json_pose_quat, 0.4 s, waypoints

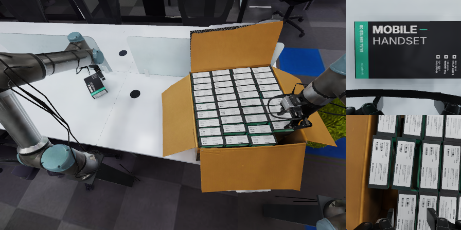R 308 -316 258, 1 5 -100, 95 32 3, 55. L 612 759 70, 0 0 -100, 72 70 0, 82. Camera -62 20 879, 46 18 -87, 19 -98 -10
{"right": {"position": [0.308, -0.316, 0.258], "rotation": [0.010, -0.584, -0.811, -0.024], "gripper": 0.055}, "left": {"position": [0.612, 0.759, 0.070], "rotation": [0.001, 0.388, 0.922, 0.001], "gripper": 0.082}}

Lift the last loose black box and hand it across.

{"right": {"position": [0.300, -0.223, 0.319], "rotation": [0.032, -0.412, -0.905, -0.099], "gripper": 0.062}, "left": {"position": [0.611, 0.759, 0.070]}}
